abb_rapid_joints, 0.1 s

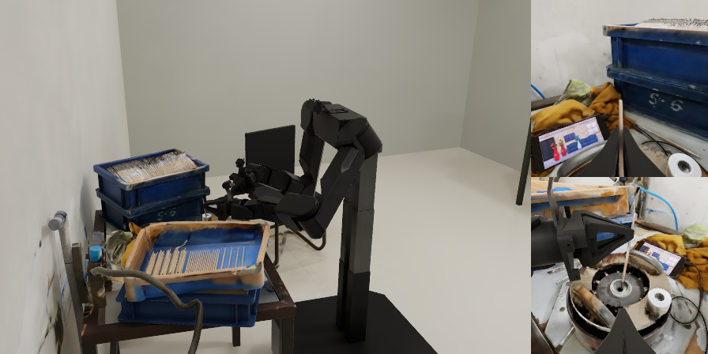R joints -6 7 13 -115 -22 21 46, 530 -43 173, 73 63 -26, 65 -76 1, 0. L joints 53 -34 -86 99 64 34 12, 644 46 172, 85 -53 -3, -53 -85 0, 3. Torso joints 60. Base. Camera 934 1835 942, -26 -90 -34, -96 28 0
T_ROB_R: MoveAbsJ [-5.9,7.5,12.5,-114.8,-21.6,21.2,46.1], vmax, fine, tool0;
T_ROB_R: g_MoveTo 0.0;
T_ROB_L: MoveAbsJ [52.9,-33.7,-85.5,98.7,64.3,34.2,11.6], vmax, fine, tool0;
T_ROB_L: g_MoveTo 2.8;
Set_torso [60.0];
Set_base [0.0,0.0,0.0];

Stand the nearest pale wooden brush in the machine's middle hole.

T_ROB_L: MoveAbsJ [51.2,-33.5,-85.2,97.8,62.7,33.3,11.4], vmax, fine, tool0;
T_ROB_L: g_MoveTo 0.0;
